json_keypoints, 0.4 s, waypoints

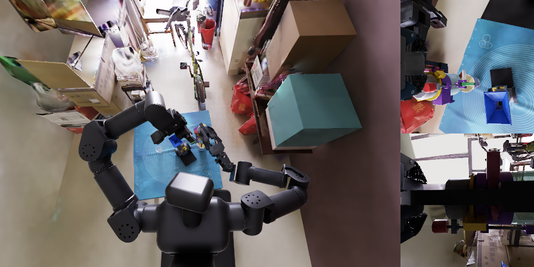R 436 -58 437, 88 48 3, -48 88 0, 16. L 372 14 495, 4 -31 -95, 90 43 -10, 0. Camera 74 -34 1341, 35 0 -94, -2 -100 -1
{"right": {"points": [331.0, -115.7, 433.8, 444.9, -73.9, 437.2, 427.6, -42.3, 437.1]}, "left": {"points": [367.3, 51.9, 608.7, 381.0, 18.4, 493.8, 363.0, 9.9, 495.9]}}

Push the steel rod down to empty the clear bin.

{"right": {"points": [330.9, -115.4, 433.9, 441.0, -66.8, 437.5, 431.4, -49.2, 437.4]}, "left": {"points": [405.3, 41.0, 593.1, 411.0, -0.6, 480.3, 391.1, -2.0, 481.5]}}
